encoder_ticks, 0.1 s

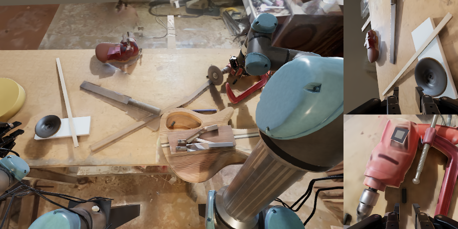R joints 76 -68 102 -133 -94 -156, 633 -350 86, 13 -10 -99, -62 -78 0, 23. L joints 135 -91 149 -185 -134 -48, 320 552 166, 80 -18 -57, -56 13 -82, 30. Camera 77 1 757, 45 -2 -90, -1 -100 1
2911,1277,3212,532,982,275,23,3581,1013,3741,-61,523,1505,30

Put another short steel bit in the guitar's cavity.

2914,1296,3229,493,977,277,22,3581,1013,3741,-61,523,1505,30
